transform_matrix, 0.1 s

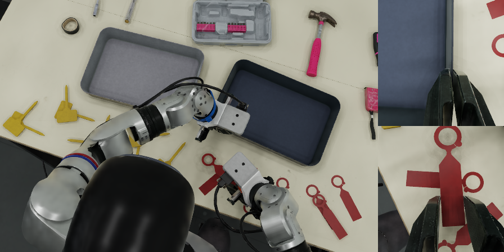R 195 -106 47, 27 52 -81, 87 -49 -2, 23. L 305 -68 39, 3 -54 -84, -98 13 -12, 3. Camera 15 -63 925, 29 9 -95, 30 -95 0
right matrix: 0.405 0.872 0.274 0.195 0.704 -0.489 0.515 -0.106 0.583 -0.016 -0.812 0.047; gripper: 0.023
left matrix: -0.175 -0.984 0.030 0.305 -0.831 0.132 -0.540 -0.068 0.527 -0.120 -0.841 0.039; gripper: 0.003

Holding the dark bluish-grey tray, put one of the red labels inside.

right matrix: 0.430 0.853 0.295 0.203 0.687 -0.522 0.507 -0.115 0.586 -0.015 -0.810 0.051; gripper: 0.000
left gripper: 0.000
